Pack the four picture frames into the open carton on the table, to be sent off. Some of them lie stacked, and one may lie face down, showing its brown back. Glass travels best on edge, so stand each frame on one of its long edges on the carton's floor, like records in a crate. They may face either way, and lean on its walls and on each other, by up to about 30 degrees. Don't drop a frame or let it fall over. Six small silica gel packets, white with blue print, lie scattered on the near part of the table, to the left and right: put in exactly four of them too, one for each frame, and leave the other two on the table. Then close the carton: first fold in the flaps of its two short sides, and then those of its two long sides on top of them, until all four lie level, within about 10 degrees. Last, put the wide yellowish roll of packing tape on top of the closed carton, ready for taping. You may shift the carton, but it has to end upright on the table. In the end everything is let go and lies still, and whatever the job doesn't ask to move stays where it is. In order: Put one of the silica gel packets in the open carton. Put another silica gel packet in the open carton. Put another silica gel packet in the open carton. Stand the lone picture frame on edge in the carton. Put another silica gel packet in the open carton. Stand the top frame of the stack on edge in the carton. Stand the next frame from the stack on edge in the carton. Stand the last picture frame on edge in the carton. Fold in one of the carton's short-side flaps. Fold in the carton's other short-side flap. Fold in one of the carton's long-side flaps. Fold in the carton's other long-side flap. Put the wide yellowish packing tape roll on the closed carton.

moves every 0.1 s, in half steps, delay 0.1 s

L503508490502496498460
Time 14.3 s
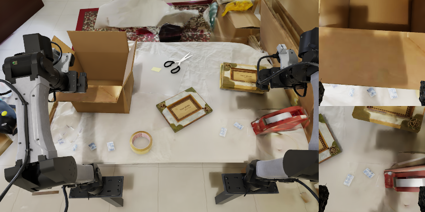C557 R595638363496589545600502504094 L419637361499588548600499502094

L508518479506494495460
L519546444507486491476
L530558413513480489495
L537572394515476487500
L539580394515472485500
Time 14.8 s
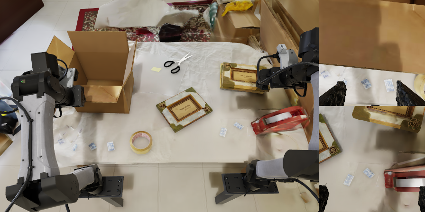C557 R595638363496589545600502504094 L424650347501588547599495509051

L540596412511468483500
L540608428507466483500
L545620464500470482500
L546626494498470482500
L541622532491474485500
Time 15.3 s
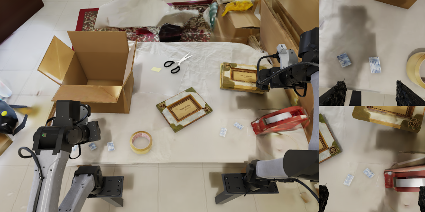C557 R595638363496589545600502504094 L435676330506589544597485517051

L537610559489478487500
L527584572489480491500
L520574568488486495500
L515548551494490497500
L509532531496494496500
